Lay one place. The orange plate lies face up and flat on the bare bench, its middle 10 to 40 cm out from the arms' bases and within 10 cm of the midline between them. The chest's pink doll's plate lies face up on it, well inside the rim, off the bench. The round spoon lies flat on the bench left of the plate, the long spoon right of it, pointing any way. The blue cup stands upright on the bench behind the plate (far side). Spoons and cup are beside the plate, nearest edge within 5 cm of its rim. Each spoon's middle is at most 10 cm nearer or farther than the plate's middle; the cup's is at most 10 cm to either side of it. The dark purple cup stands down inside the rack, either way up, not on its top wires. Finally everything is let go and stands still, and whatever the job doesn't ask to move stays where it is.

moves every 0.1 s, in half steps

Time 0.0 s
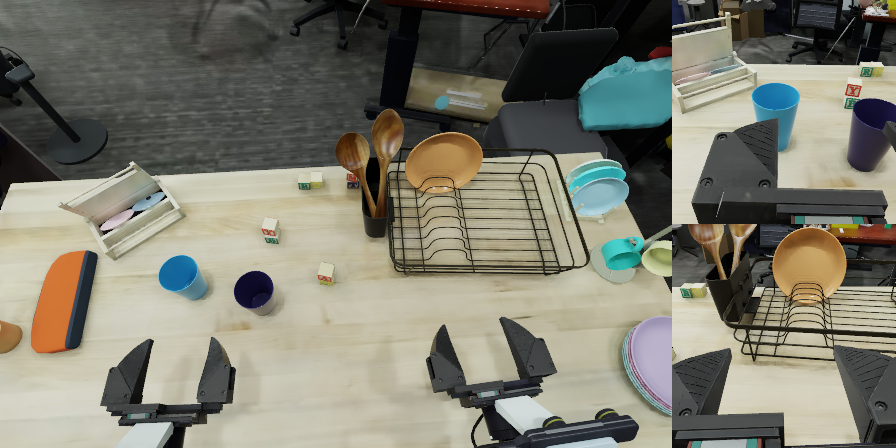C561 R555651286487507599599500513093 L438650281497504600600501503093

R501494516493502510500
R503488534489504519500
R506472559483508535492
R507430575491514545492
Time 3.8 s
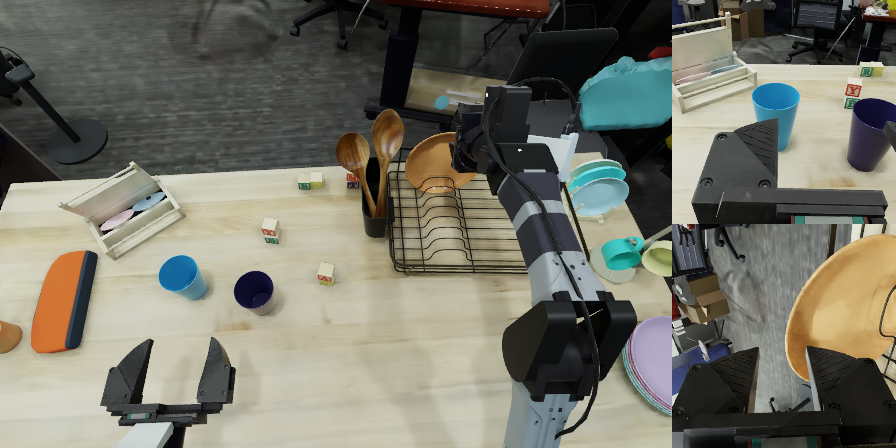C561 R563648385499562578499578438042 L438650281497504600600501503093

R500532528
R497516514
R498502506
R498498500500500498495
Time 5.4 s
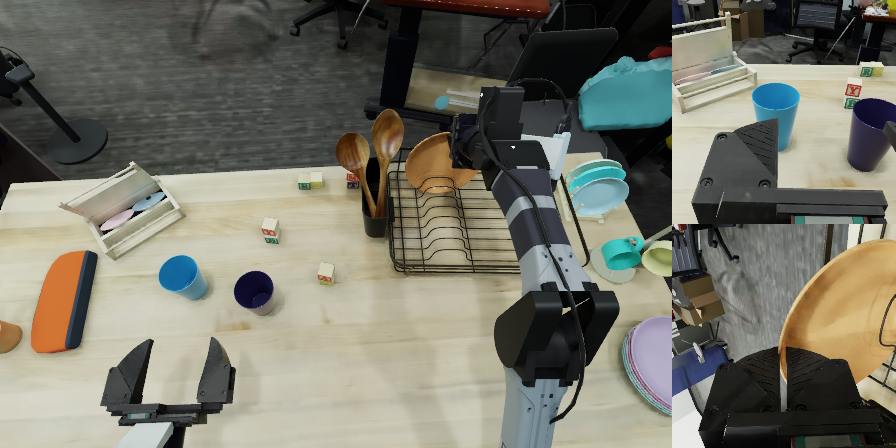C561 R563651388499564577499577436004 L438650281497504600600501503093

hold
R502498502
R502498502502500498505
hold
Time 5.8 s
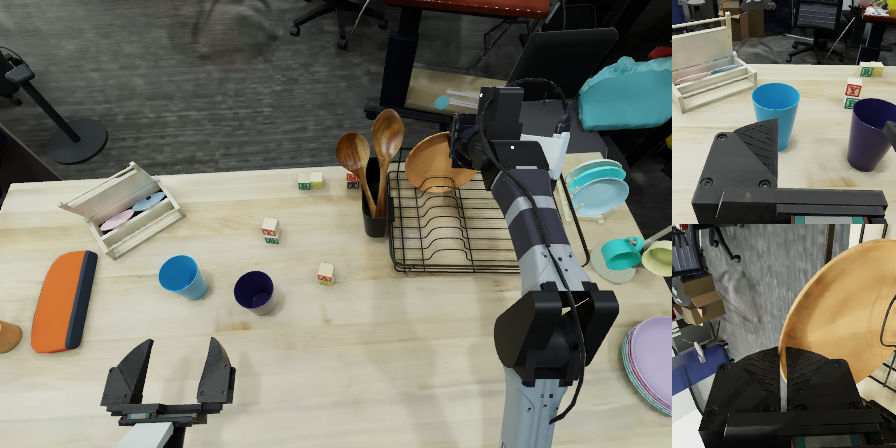C561 R563651388499563578499578437004 L438650281497504600600501503093

hold
hold
hold
R502498496
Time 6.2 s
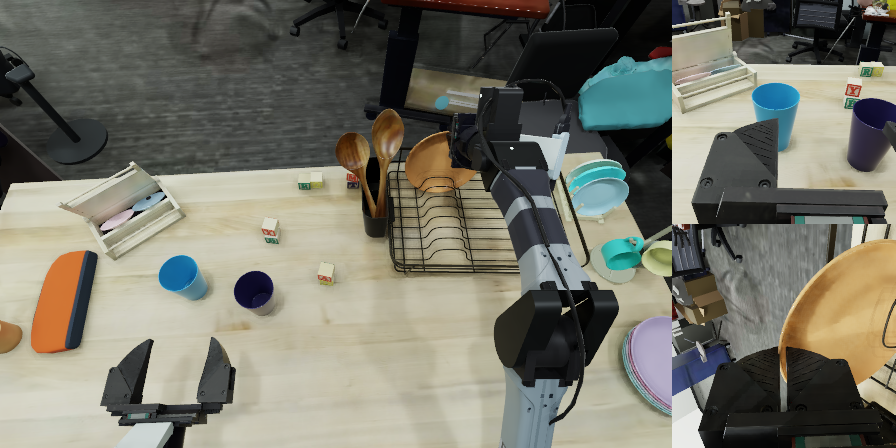C561 R563651389499563578499578437004 L438650281497504600600501503093

R502498496
R502498496
hold
hold
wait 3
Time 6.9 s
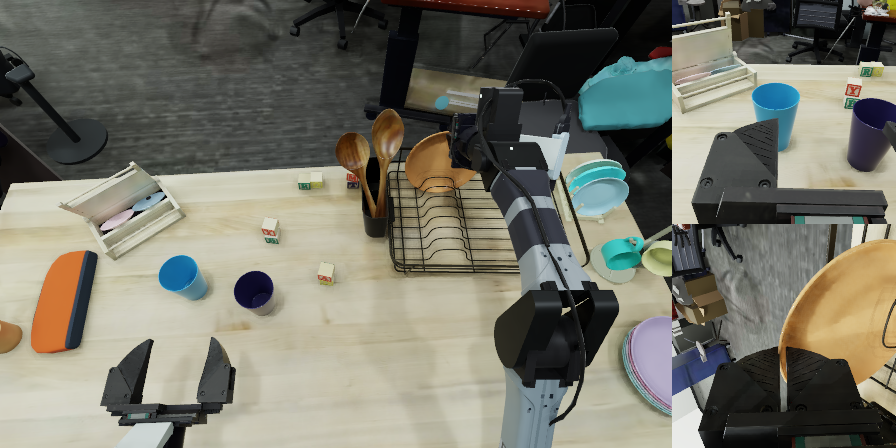C561 R563651388499562578500578438005 L438650281497504600600501503093

R501480492
R501460488502502500500
R502434478506502500500
R500408470510502501500
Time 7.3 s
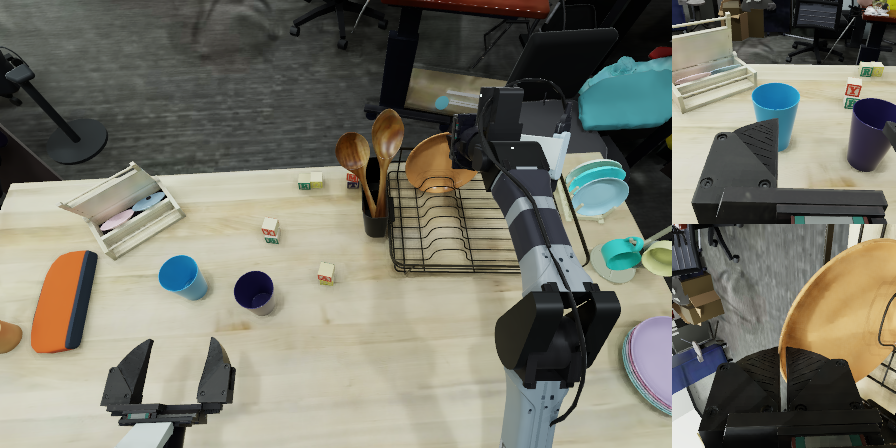C561 R563651387499564577501577436004 L438650281497504600600501503093

R501374454514502501500
R498344446520500501500
R488342421517486489500
R479354400510474473500
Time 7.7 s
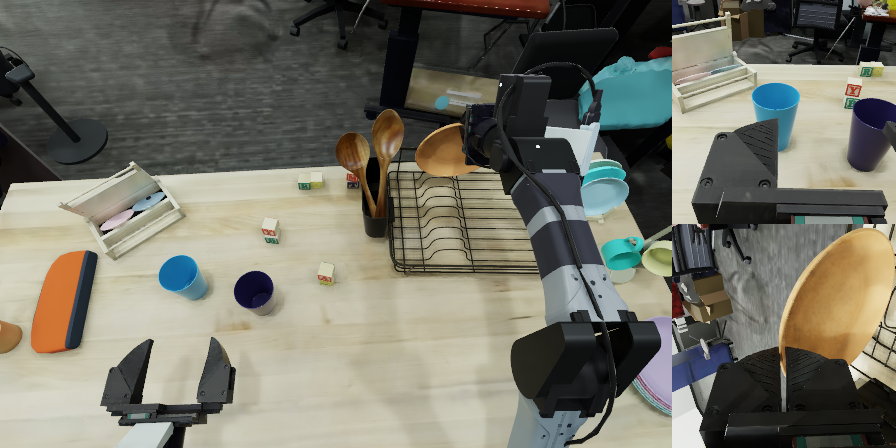C561 R564634378501560580506580440003 L438650281497504600600501503093

R465400377496450450500
R453440370487432431500
R434484365482416418500
R422508364482408414500
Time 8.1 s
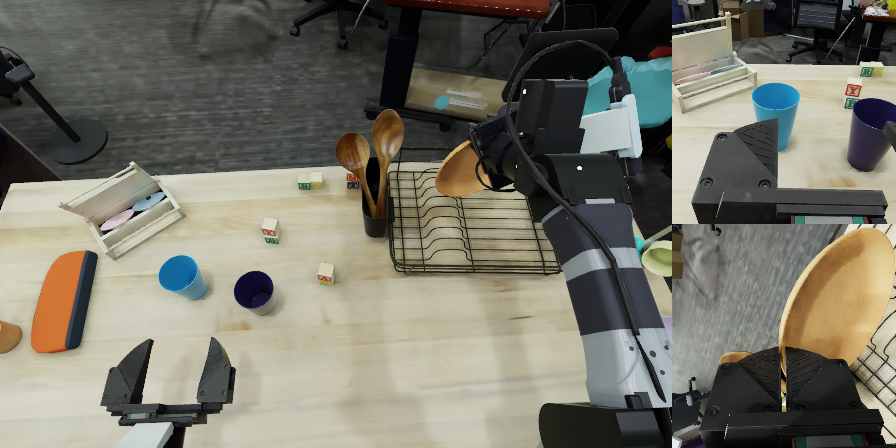C561 R559625357498565576550566444003 L438650281497504600600501503093

R413520367486400415500
R413516371494396415500
R411512377502394418500
R409514379506392420500
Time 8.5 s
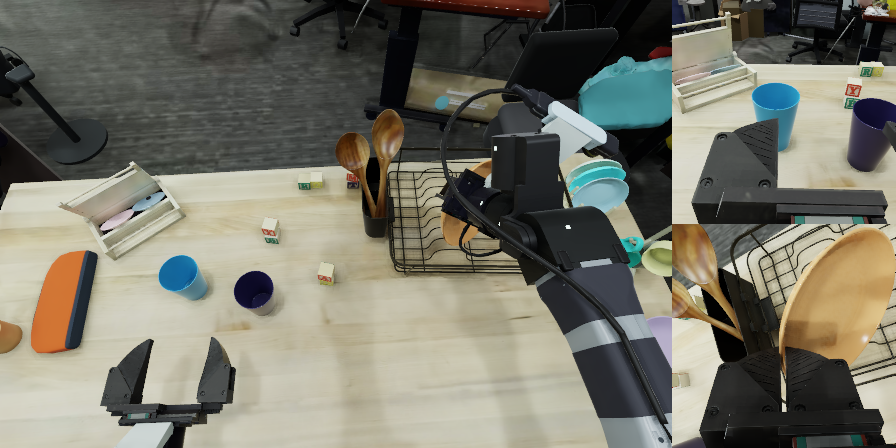C561 R547633334491574566593531478003 L438650281497504600600501503093

R408514383510390423500
R412518387514390425500
R414522389515392427500
R414522389517392429500
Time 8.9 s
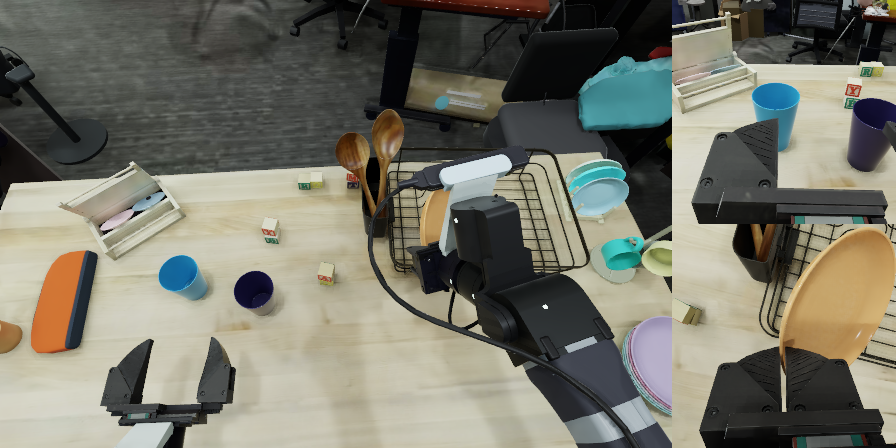C561 R535640312484579560594492535003 L438650281497504600600501503093

R414520391519392431500
R416522392519392433500
R420528390521392433500
R422536388519394435500
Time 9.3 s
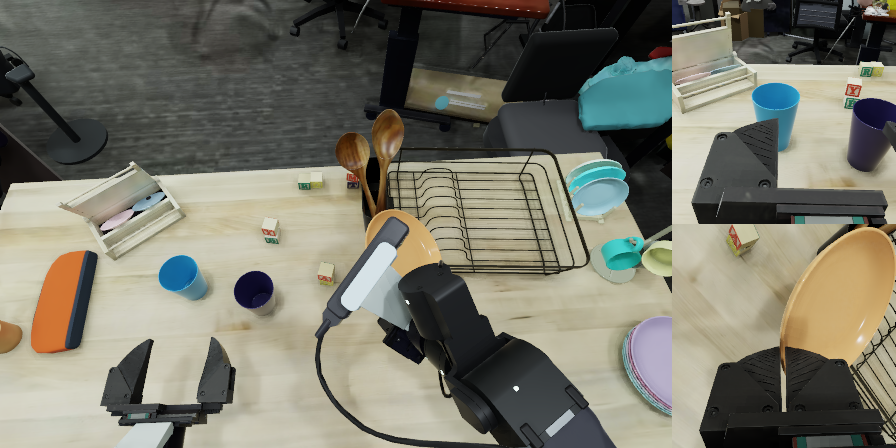C561 R521646293479581555550460577003 L438650281497504600600501503093

R426546392518400441500
R429554399518408445500
R436564413517422455500
R439568427517432465500
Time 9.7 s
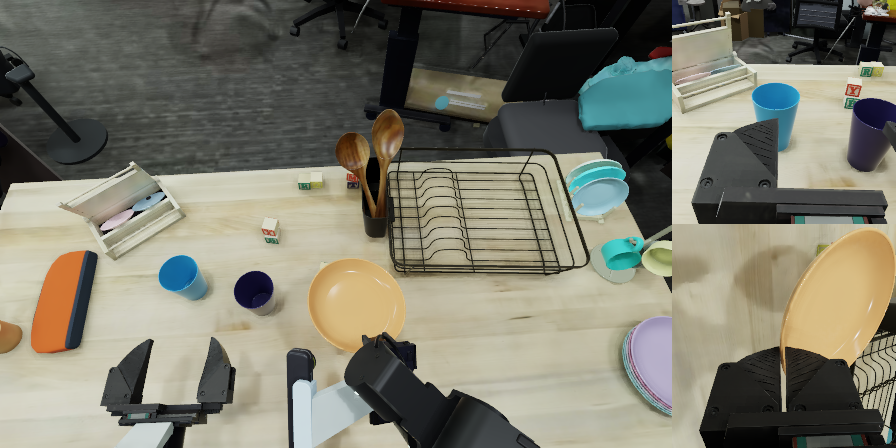C561 R512658275478584549491448585003 L438650281497504600600501503093

R444572448516448477500
R443574460515460487500
R442576470513470493500
R440580476510474497500
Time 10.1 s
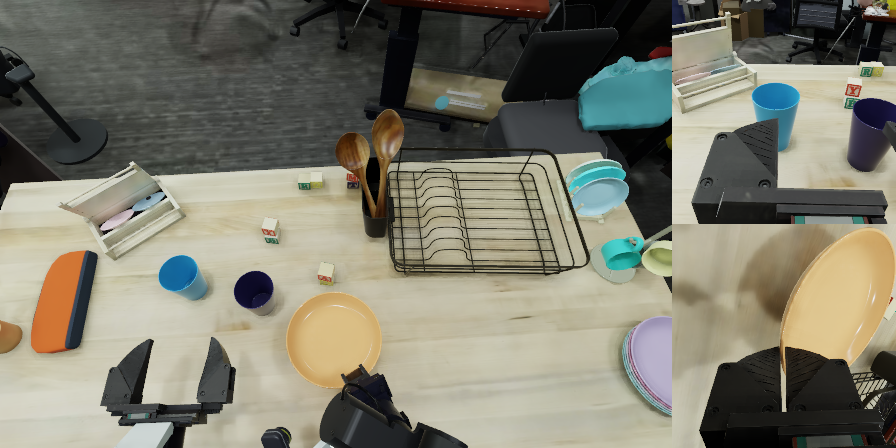C561 R507674266478585548462448576003 L438650281497504600600501503093

R443572482508480501500
R445560484506486504500
R452540492505492510500
R458530499503498512500
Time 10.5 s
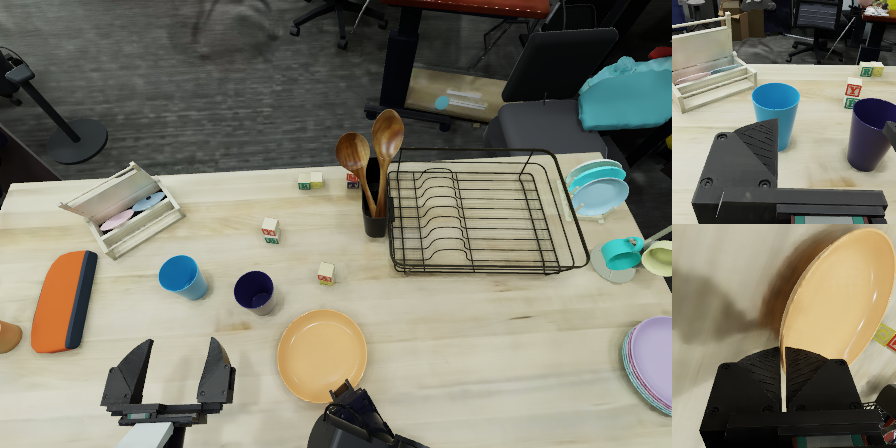C561 R504686263478585548452448571003 L438650281497504600600501503093

R468520504501502514500
R472518502499502512500
R478514498497502510500
R482510495495502508500
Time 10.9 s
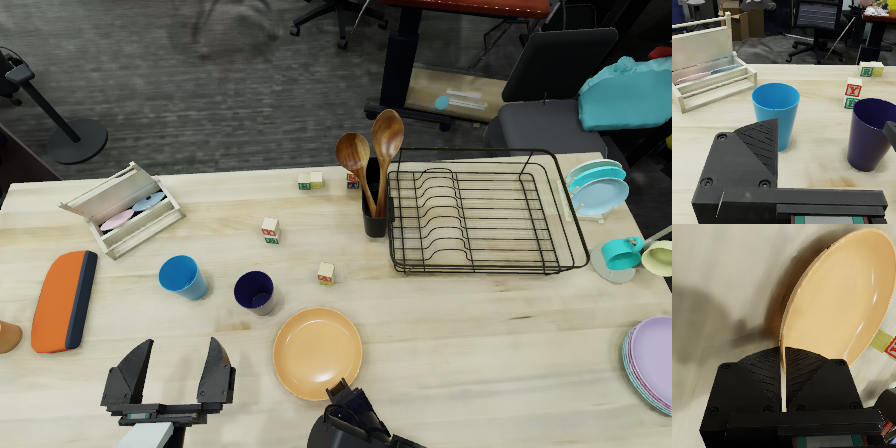C561 R502688264475583550454444569003 L438650281497504600600501503093

R484506493494502506500
R486506493494502504500
R486506493494502504500
R486506493494502504500
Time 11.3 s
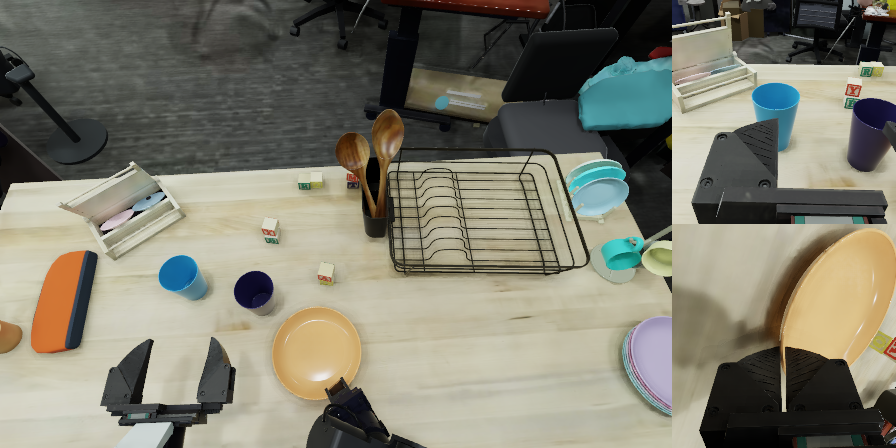C561 R501688264474582550454444569003 L438650281497504600600501503093

R489504491494502504500
R493502491494502504500
R495500492494500502500
R494500494
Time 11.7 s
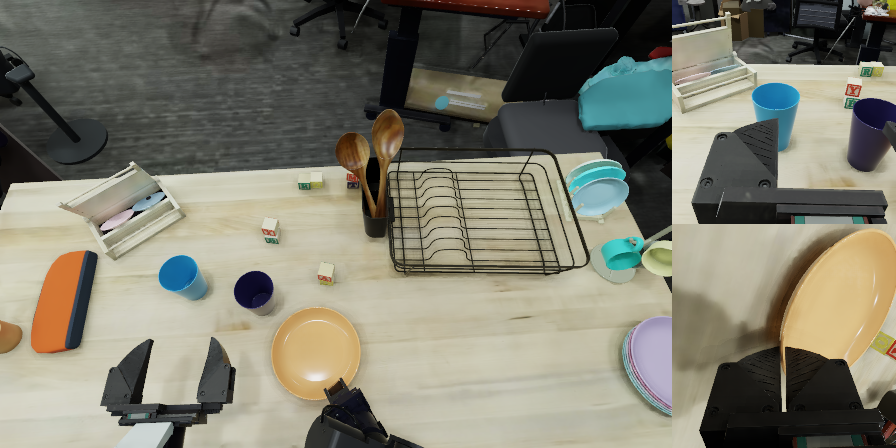C561 R501689264474583550456444570003 L438650281497504600600501503093

R496500496
R496500496
hold
hold
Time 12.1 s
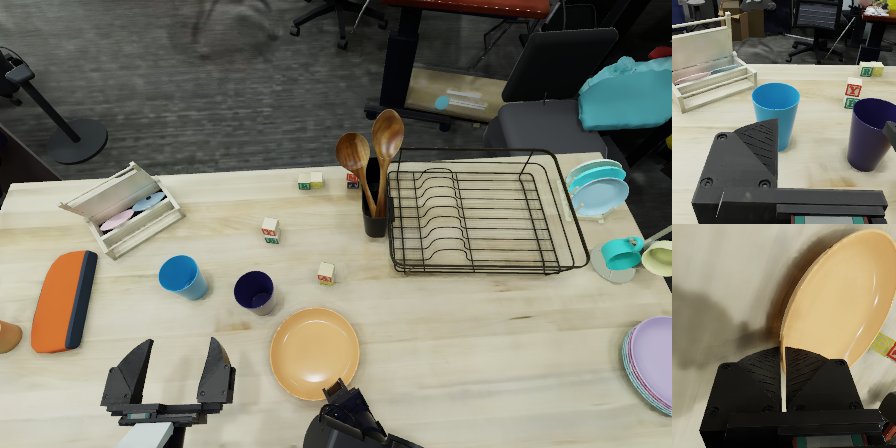C561 R500688264474583549456444571003 L438650281497504600600501503093

hold
hold
R500500498500500500520
R500500498500500500520
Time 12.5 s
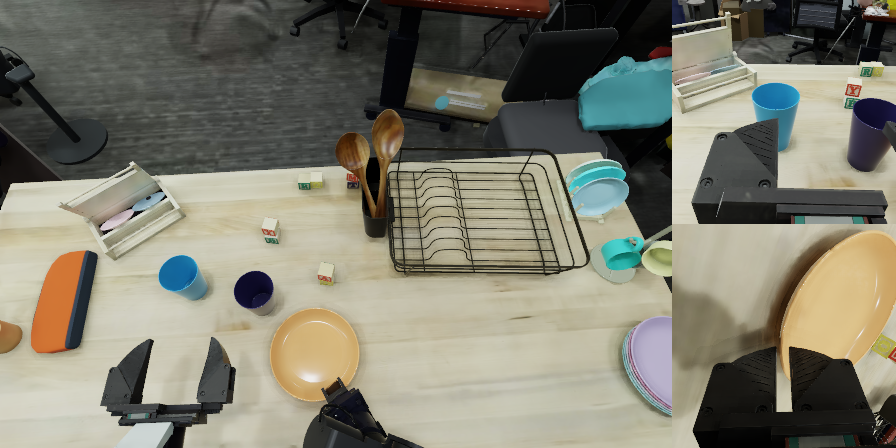C561 R500689263474584548455445571016 L438650281497504600600501503093

R502500502500500500512
R502498506
R502496506
R502496506
R508476495 L479496509496494500500
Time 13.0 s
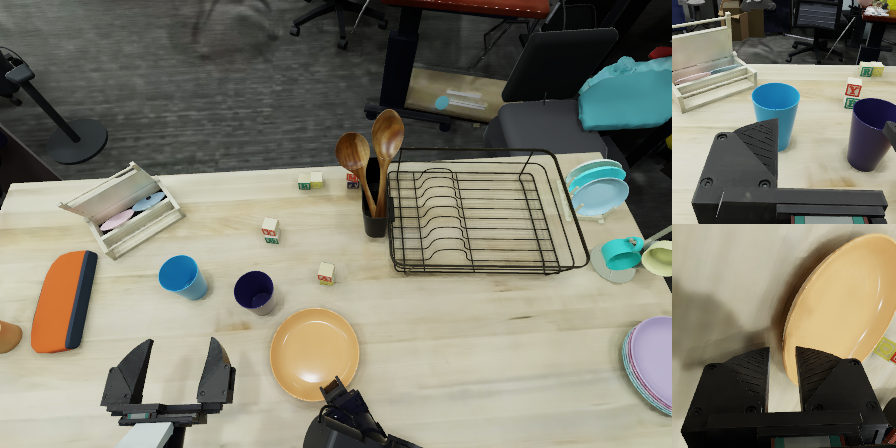C561 R500689262474584547455446571022 L438651281497504600600501503093

R513458481 L457492517490490499500
R507420488499516514508 L421482532482482499500
R494392502496530524508 L405456541484480499500
R475374538487554539519 L398426551488480501500
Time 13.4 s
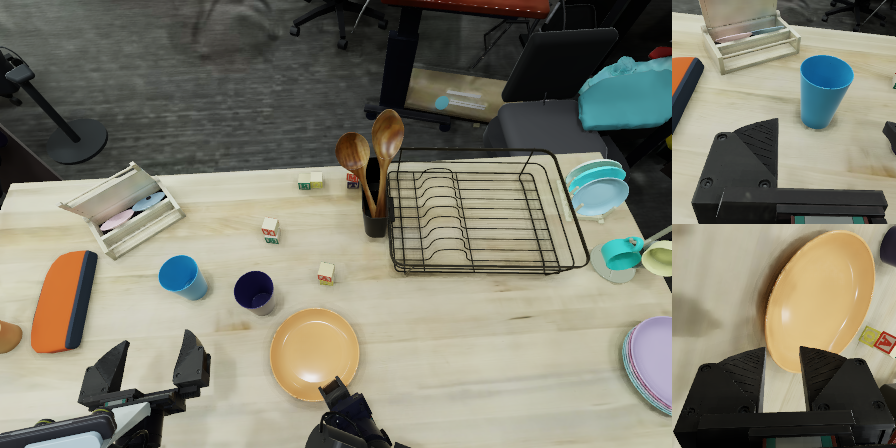C561 R499680261471583547461444573030 L425657283483522596598499517093

R465370562480570551515 L393416558492482503500
R452390585470580560524 L389416562490482503500
R441414596461584567517 L381428561488480503500
R429456599455576567523 L390440556486480501500
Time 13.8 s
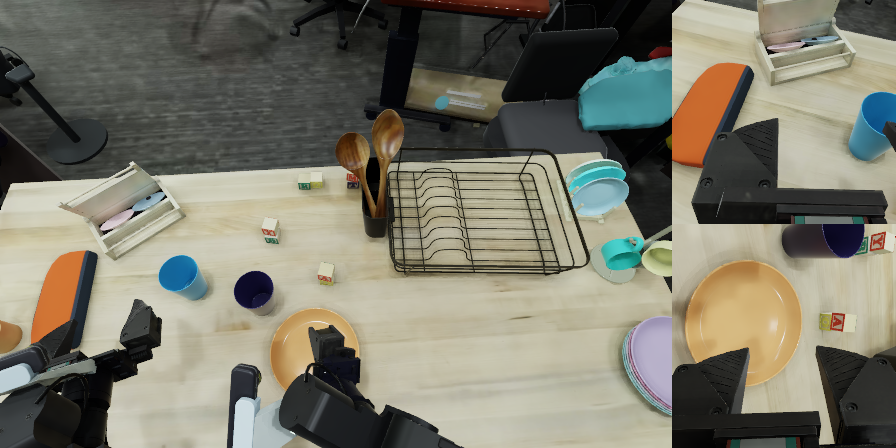C561 R488657276464578551513449585063 L403648293469535589594499533093

R420478600453568571515 L396458547482480499500
R417492594455556567518 L413468536482482497500
R413492588459548565510 L422480526482482497500
R418486574468538558511 L441492516484484495500
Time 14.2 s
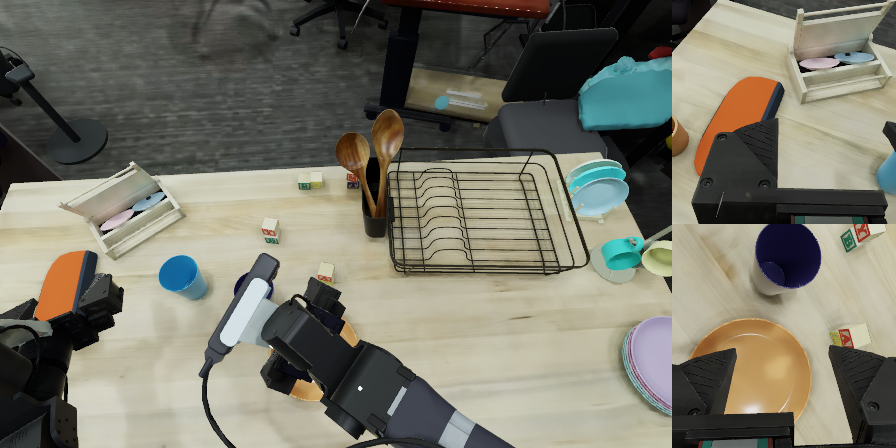C561 R478659290459578546550477584085 L389642300462542583591500541093

R425482563474532552507 L453498511486488497500
R440482548481524543507 L470500504490492497500
R453482541485518535500 L480498501494494500500
R468484528490512523500 L488496499
